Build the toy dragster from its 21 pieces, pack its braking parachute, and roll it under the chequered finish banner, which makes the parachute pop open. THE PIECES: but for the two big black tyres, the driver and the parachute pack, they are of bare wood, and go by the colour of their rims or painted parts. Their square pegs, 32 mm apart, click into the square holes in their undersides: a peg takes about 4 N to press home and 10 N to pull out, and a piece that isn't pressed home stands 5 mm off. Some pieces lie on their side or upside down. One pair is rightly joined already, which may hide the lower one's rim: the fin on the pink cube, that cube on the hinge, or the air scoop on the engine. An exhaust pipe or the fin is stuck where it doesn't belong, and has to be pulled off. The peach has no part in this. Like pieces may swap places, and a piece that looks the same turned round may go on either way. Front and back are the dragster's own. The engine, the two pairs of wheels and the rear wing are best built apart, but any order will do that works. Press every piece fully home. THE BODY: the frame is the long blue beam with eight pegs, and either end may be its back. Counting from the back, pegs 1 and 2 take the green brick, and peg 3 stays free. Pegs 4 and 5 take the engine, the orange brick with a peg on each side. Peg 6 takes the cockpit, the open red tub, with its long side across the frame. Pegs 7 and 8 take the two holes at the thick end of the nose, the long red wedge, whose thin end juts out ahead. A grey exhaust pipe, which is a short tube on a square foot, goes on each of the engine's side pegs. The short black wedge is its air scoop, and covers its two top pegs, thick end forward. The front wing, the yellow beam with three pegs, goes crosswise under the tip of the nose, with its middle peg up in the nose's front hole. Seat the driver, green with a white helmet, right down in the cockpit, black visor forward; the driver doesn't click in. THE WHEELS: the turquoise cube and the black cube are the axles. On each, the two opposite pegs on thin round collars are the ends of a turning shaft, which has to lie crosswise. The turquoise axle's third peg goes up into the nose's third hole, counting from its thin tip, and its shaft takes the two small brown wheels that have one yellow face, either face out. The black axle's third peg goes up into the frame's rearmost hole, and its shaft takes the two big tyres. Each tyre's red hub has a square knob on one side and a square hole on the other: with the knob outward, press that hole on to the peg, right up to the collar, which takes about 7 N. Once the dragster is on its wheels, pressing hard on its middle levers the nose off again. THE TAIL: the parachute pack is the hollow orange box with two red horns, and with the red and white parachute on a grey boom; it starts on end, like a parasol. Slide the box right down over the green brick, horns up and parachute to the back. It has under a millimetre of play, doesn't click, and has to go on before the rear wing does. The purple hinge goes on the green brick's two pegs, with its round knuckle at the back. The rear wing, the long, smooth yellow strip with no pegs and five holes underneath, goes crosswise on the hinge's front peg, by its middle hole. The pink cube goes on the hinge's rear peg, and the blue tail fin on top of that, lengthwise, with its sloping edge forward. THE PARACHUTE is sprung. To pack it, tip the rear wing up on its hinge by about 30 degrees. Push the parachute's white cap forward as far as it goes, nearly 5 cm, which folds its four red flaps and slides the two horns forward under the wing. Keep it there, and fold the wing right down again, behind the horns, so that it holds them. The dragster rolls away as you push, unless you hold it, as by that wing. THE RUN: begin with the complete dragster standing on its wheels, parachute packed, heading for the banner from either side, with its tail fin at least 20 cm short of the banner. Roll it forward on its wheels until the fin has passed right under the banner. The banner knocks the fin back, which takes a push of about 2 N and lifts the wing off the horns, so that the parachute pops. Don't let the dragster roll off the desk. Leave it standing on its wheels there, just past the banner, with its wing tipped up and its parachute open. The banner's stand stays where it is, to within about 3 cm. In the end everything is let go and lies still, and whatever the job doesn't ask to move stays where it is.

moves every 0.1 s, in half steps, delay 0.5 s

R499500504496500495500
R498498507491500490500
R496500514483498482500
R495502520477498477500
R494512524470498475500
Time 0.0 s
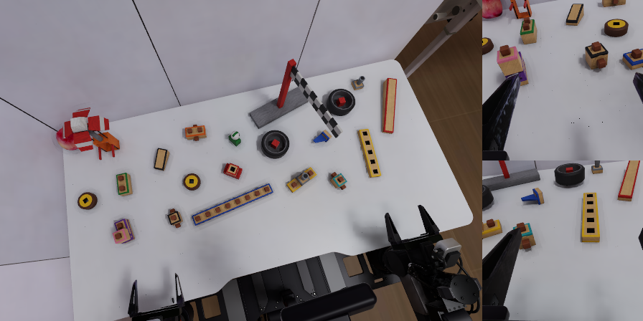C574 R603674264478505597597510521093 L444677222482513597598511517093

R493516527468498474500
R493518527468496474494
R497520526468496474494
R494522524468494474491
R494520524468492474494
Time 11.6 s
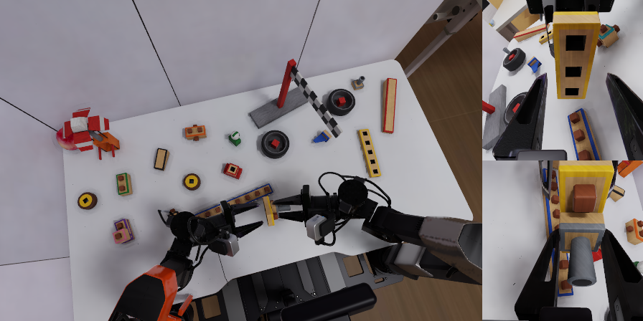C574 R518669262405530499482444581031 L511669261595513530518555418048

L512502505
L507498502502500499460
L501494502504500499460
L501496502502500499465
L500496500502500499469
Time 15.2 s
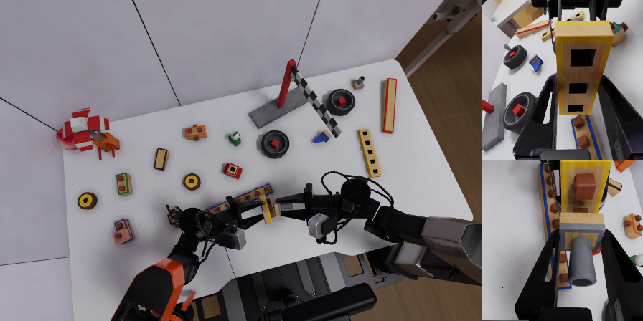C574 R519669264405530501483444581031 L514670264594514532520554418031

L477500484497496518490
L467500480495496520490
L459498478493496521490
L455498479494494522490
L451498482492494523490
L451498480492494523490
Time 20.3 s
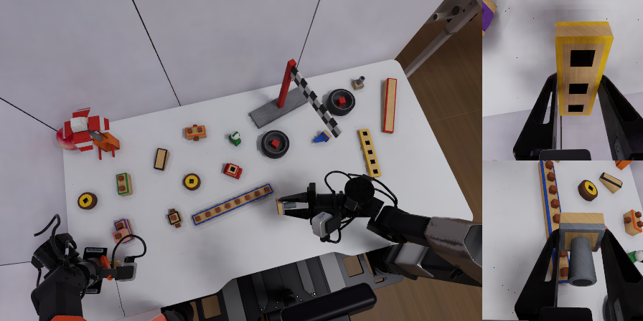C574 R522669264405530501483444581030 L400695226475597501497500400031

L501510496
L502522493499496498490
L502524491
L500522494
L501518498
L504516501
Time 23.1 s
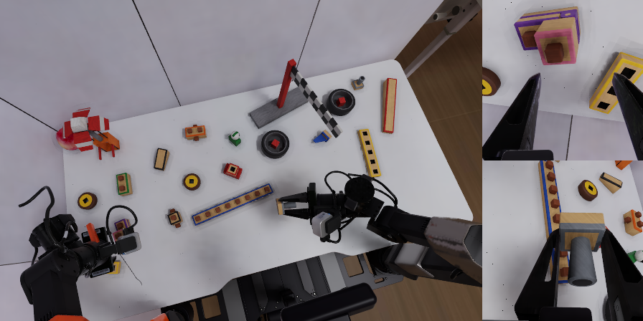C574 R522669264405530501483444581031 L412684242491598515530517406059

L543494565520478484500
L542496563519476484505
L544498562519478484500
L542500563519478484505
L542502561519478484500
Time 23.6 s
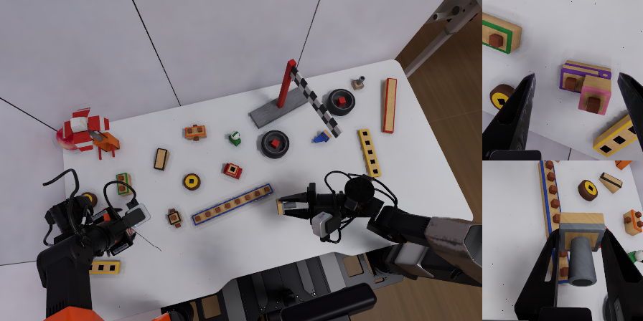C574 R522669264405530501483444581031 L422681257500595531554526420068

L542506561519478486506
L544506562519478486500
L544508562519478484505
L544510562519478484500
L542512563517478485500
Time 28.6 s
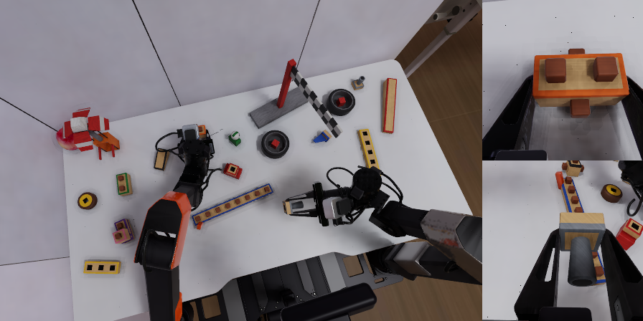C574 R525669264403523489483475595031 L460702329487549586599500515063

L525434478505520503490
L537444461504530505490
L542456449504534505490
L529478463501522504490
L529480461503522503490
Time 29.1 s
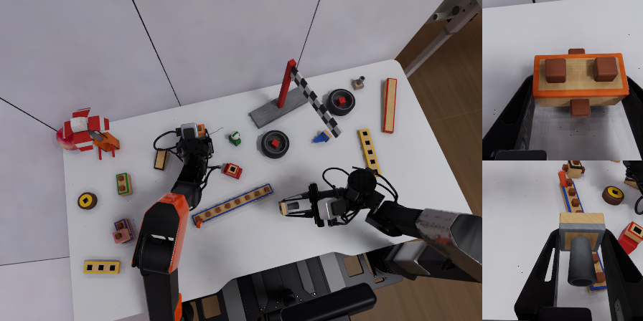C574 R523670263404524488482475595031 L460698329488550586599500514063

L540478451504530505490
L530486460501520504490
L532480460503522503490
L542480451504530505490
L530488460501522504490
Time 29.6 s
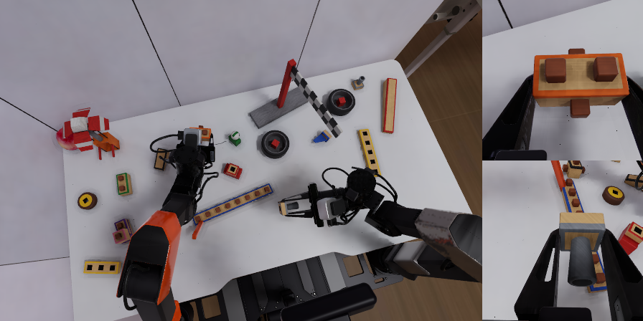C574 R523670263404524488482475595031 L467687321505546588600504492063

L532484460503522503490
L542486449501530504490
L532490460501522502490
L530486460503522503490
L539488447502530506490
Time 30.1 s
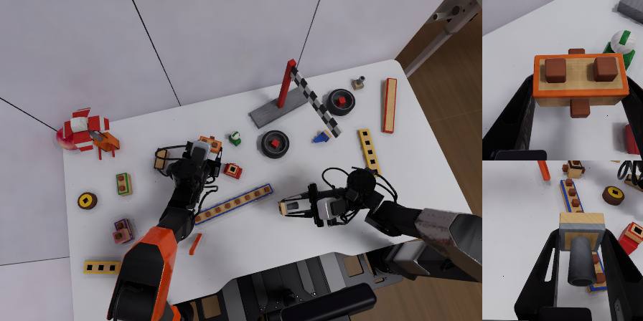C574 R523670263404524488482475595031 L475683311523546586595508471063

L532494458501522504490
L532488460503522503490
L542490449502530506490
L532494460501522504490
L532490458503522503490
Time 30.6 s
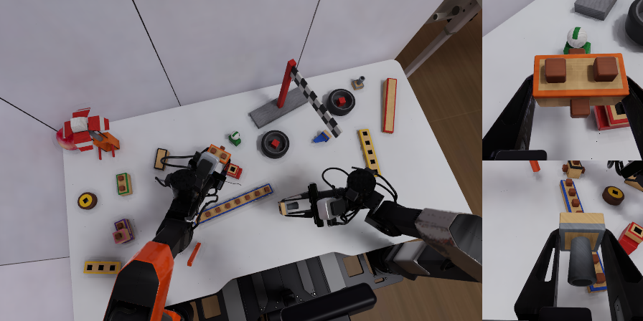C574 R523670263404524488482475595031 L483679302539545581587511452063

L541492447502530506490
L532494458501522502490
L532490460502522501490
L539492447502530506490
L551490436502538506490
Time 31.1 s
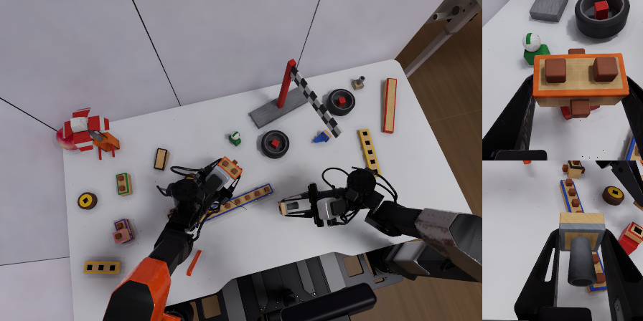C574 R523670263404524488482475595031 L491677292552545573575516436063

L551486436504538505490
L547486443504534505490
L540486451503530503490
L531488462503524503490
L524490468503520503490
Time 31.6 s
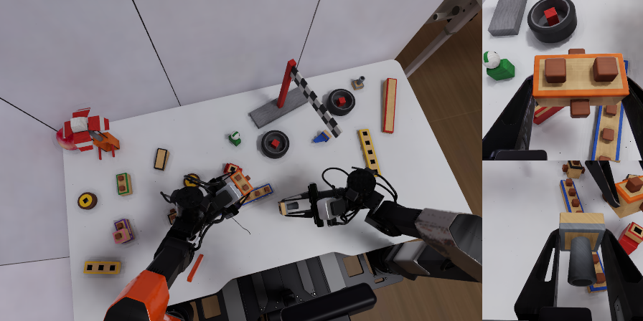C574 R523670263404524488482475595031 L500675280566546559557519420063

L522492473501518502490
L521492478501516502490
L516494483502512501490
L514494484502510499490
L511496487500508500490
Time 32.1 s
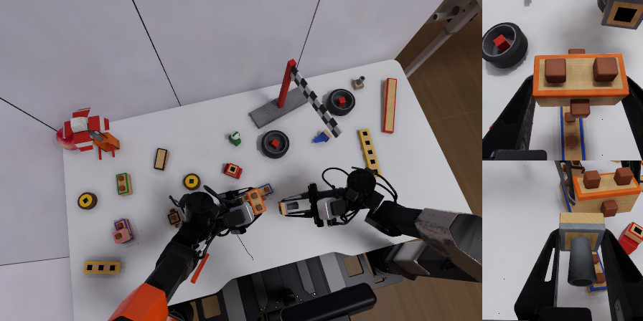C574 R523670263404524488482475595031 L509673269577548542535523409063

L511498487501510502490
L513496486501510502490
L513496486501510502490
L509498489500508500490
L505498495
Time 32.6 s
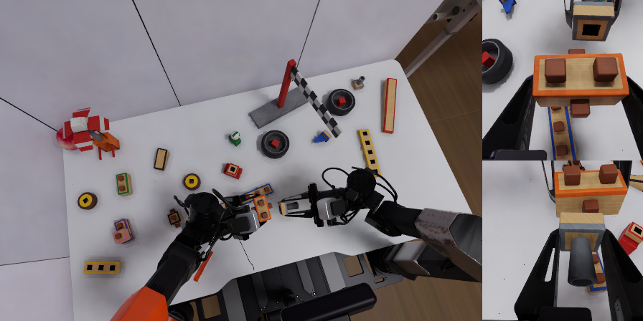C574 R523670263404524488482475595031 L512672264580549534525524406063

hold
hold
hold
hold
R493500498502498501490
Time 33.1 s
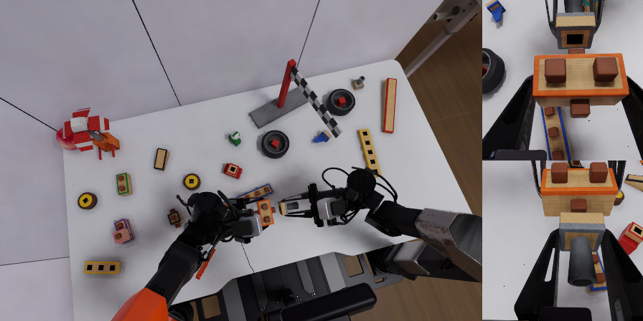C574 R523670263404524488482475595031 L514671262582549529519525405063

R488498495504498501490
R488502495
R491502496
R493502496
R491502498
R493502498
R493502498
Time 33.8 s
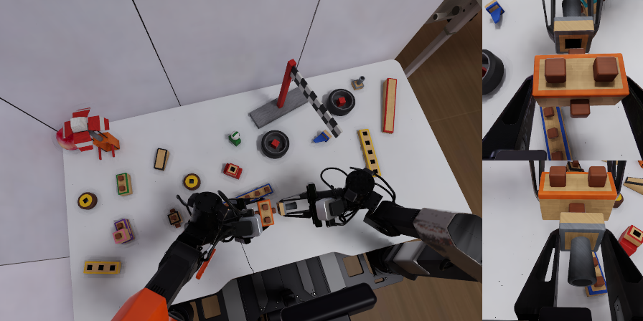C574 R522669263403523488482474595031 L514671262582549529518525405063

R491500498
R491500498
R489498497
R491498498
hold
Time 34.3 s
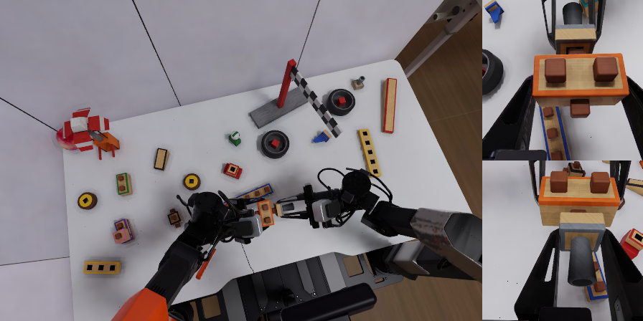C574 R520670262404524488482474595031 L514671262582550529518525405063

hold
hold
R496498499 L502500499
R493498498501498502490 L504498499502502499490
R490496494 L506496498
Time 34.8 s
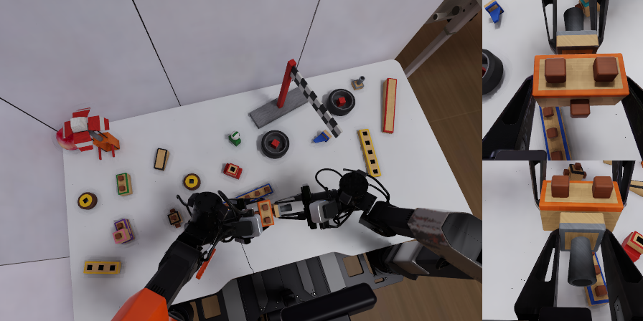C574 R519670262404524487481474595031 L514671262582549529518525405063

R490496494 L508496498
R490496494 L509494495501504498490
R492498494501498504490 L509494495
R494496493502502501490 L510494497
R494496493504504499490 L510492497
R496492495501500498490 L512492497503504497490
R497490497499494496490 L512490497503504497490
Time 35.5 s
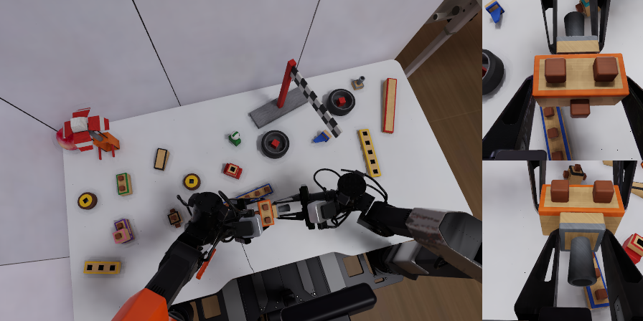C574 R518670261404523487481474595031 L514671262582550529518525405063

R498490499500490500490 L512490497503504497490
R496492499502490506490 L512490499503504497490
R495494497503494510490 L512490497503504497490
R495496495503500512490 L512490497503504497490
R496492493504500505490 L511490495503506495490
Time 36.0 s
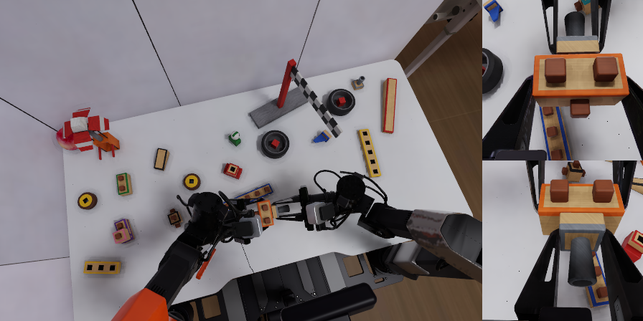C574 R517670261404526489482475595031 L514672261582550529518525405063

R495490491 L511490495503506495490
R496488493 L511490495503506495490
R496490493 L512492497503504497490
R496490493 L512492497
R496490493 L512492497503504497490
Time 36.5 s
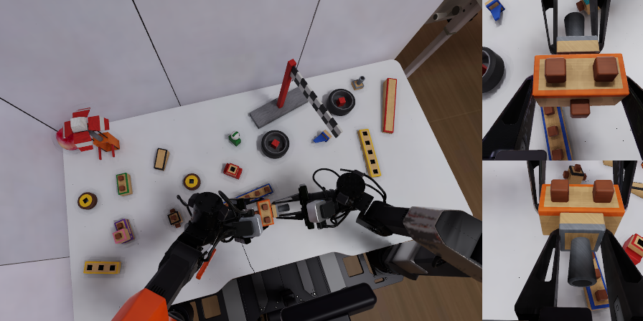C574 R517670262403523487481474595031 L514672262581550529519525405063

R496492493 L512492497503504497490
R496492493 L511492495503504497490
R496492493 L512492497503504497490
R496492493 L512492497501504498490
R496492493 L512492497
R496492493 L512492497503504497490
R496492493 L512492497503504497490
R496492493 L512492497503504497490
R496492493 L512492497503504497490
R498494499502498501490 L503498497500502500490
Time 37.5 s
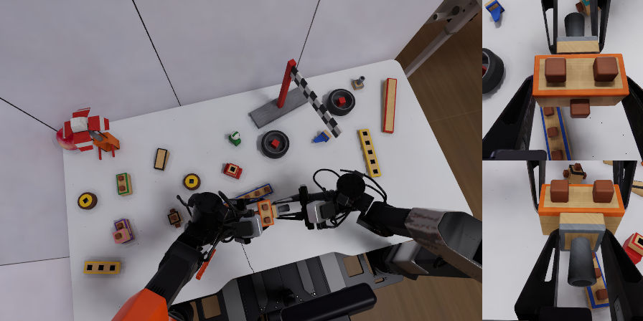C574 R517670261404524488482474595031 L514671262582550529519525405063

R501496504501502502490 L496504499499498502490
R501496504 L496504501499498502516
R501496504 L498504501501500502516
R501496502 L498504501501500502514
L496504501
L496504501
L496504501
L496504501
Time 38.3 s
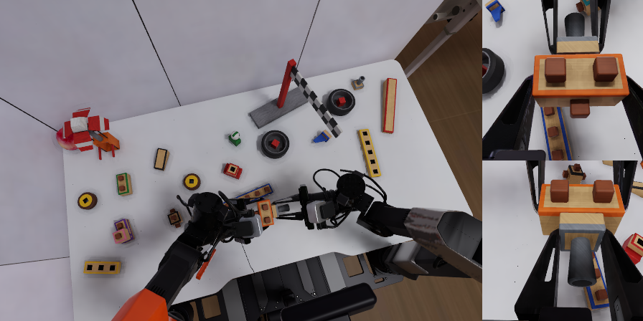C574 R517670262403523488482474595031 L514671262582550529518526405070

L496502501
hold
L489492497
L479484493499500498500
L462470490
L456466490
L458468491
L476480496
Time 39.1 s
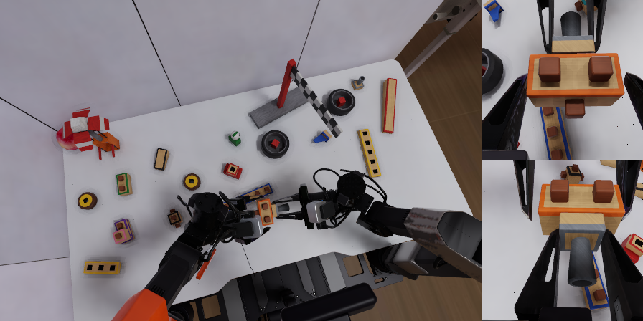C574 R517670262403523489482473595031 L514672261581551529518525405078

R502500499505498496490 L491488496504490507500
R502500499509494495490 L497492490506482515500
R500494500515492494490 L507490481509480518500
R501490504519490493490 L513490480510480520500
R502490506522490490490 L520492482509482518500
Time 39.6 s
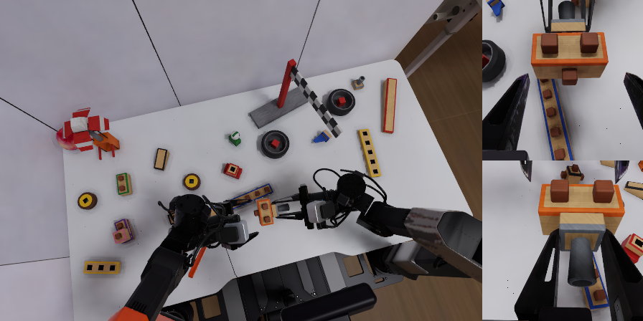C574 R517670262403523489482473595031 L506667258582550528518525405078

R502488508525490491490 L520492484509484516500
R500488506517494495490 L517494487507492510500
R499490504513494494490 L518496489507492509500
R501494502516492491490 L515500494506486513500
R500492500513494494490 L517500493505492511500
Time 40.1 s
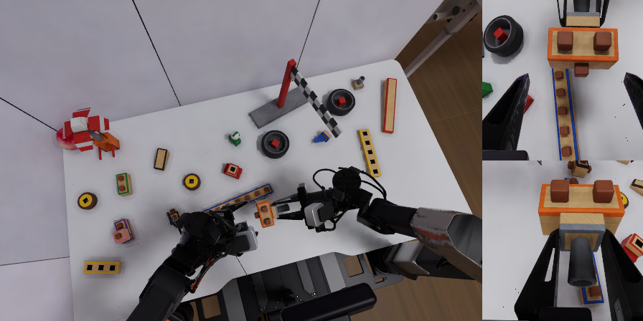C574 R518671261406531485474465590031 L505666258566560546530535411078

R500490500512496497490 L515498494504496507500
R500494500512494497490 L510502497502492508500
R499496498506496498490 L510500497
R498496499 L510498497
hold
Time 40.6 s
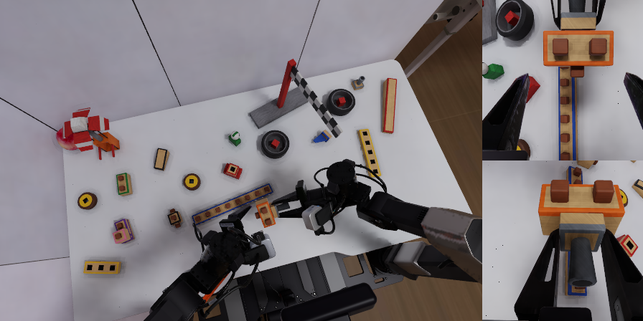C574 R518670262410540483465455582031 L507666256552564557537544418078

hold
hold
hold
hold
hold
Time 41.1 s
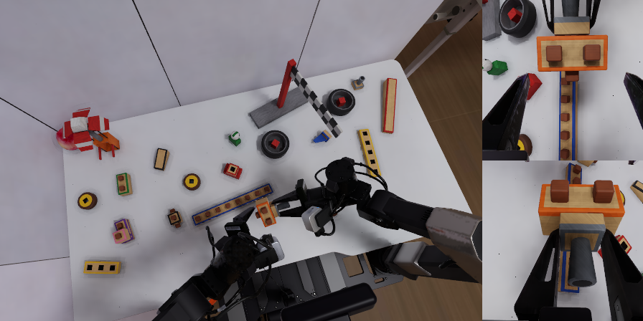C574 R518670262411542483462451579031 L509666255547565560538547420078

hold
L506508513501500498500
L513516523501498496500
L516524527
L512528522
L509522518
L506518515501500502500
L503512510
L502512508
L503510510
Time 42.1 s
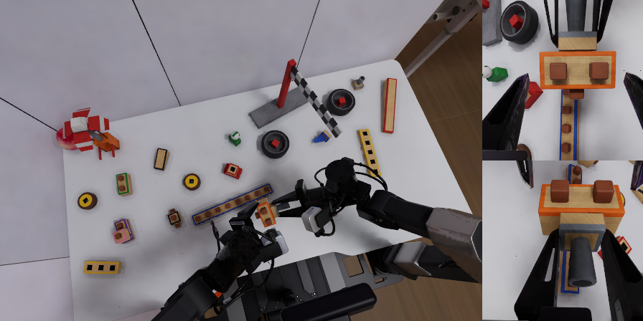C574 R518669262411542483462451579031 L512668259548563561539546421078

L505514511
L502510508
L499502504500500500460
L497494503501500498460
L497494503501500498460
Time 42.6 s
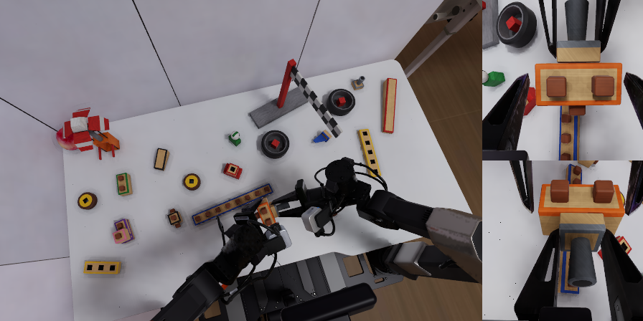C574 R518669262411542483462451579031 L514671261548564561539546421078

L496498501502500499460
L496498501502500499460
L498498501502500499460
hold
hold
